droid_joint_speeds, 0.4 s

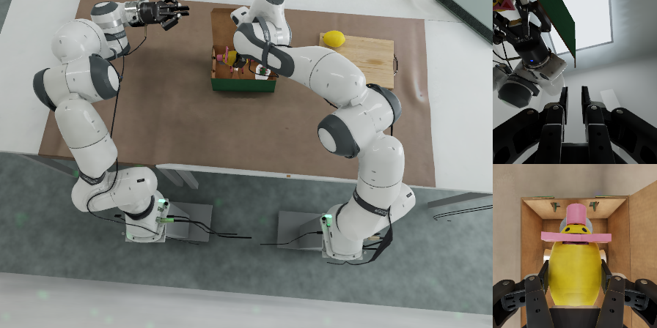R joints 33 30 2 -86 19 126 -66, 569 84 125, -2 35 -94, 100 4 -1, 59. L joints 15 38 -8 -89 -87 78 -41, 676 277 244, 2 -98 17, 97 5 22, 18. Camera -141 -8 1182, 26 1 -97, 8 -100 1

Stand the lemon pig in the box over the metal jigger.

[-0.01, 0.00, 0.01, 0.00, 0.00, -0.01, -0.02, 0.78, 0.00, 0.00, 0.00, 0.00, 0.00, 0.00, 0.00, 0.79]
